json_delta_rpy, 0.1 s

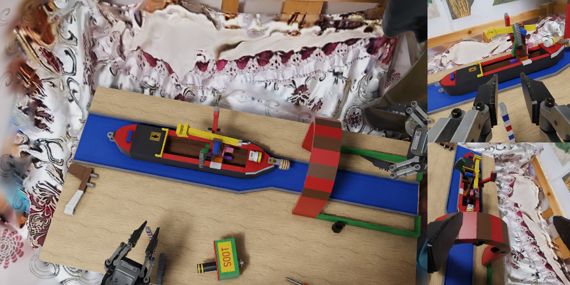R 492 -212 471, 46 73 -51, 87 -25 43, 88. L 350 192 297, 91 -34 -24, -37 -92 -12, 24. Camera 106 59 1290, 40 1 -92, 3 -100 0

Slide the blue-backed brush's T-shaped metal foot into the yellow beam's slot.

{"left": {"position": {"x": -8.7, "y": 3.3, "z": -12.4}, "rotation": {"roll": -0.3, "pitch": 1.2, "yaw": 2.0}}}
